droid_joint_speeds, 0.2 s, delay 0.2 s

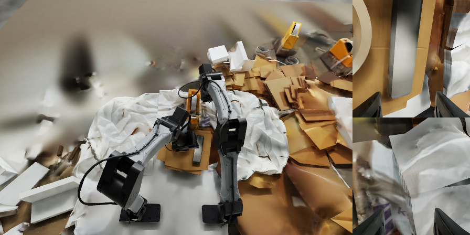R joints 10 136 135 -72 23 10, 527 -164 166, 34 -34 -88, -13 -94 32, 47. L joints -28 90 64 -46 29 -34, 257 -42 146, 2 -56 -83, -1 -83 56, 50. Camera -93 41 916, 55 -1 -83, 2 -100 2

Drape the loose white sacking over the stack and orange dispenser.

[0.00, 0.00, 0.00, 0.00, 0.00, 0.00, 0.53, -0.24, 0.07, -0.09, 0.34, -0.06, -0.31, 0.49]
